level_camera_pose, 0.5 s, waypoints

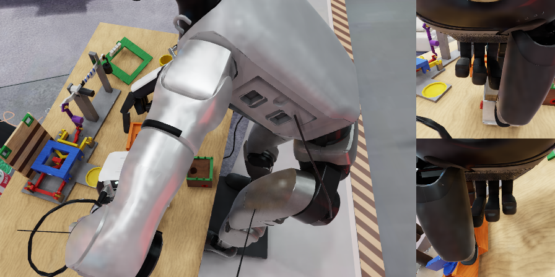R -150 670 404, 4 60 -80, -100 0 -5, 84, tips 10 61 195, -10 204 194, -14 79 131, -32 79 122, -51 87 115. L -130 655 247, 45 89 -2, -10 3 -99, 63, tips -50 -72 187, -71 -191 183, -50 -79 119, -66 -78 108, -83 -83 96. Camera 879, 0 87 49, 100 0 0
R462667351504560420400500495084t500500500i500500500m500500500r500500500l500500500 L468664312545589498490503401063t500500500i500500500m500500500r500500500l500500500

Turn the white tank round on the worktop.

R462667351504560420400500495037t500499499 L466662313540590518530506405016
